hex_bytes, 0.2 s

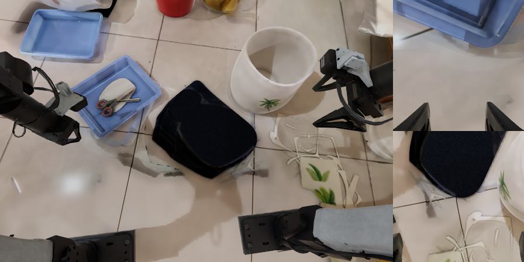R 294 356 181, -47 89 -1, 28 15 95, 98. L -327 517 150, 2 100 -4, 91 -4 -41, 47. Camera 621, 5 95 31, 100 -6 0

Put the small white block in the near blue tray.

8008008008008008000006937C87EF80E7FF732783
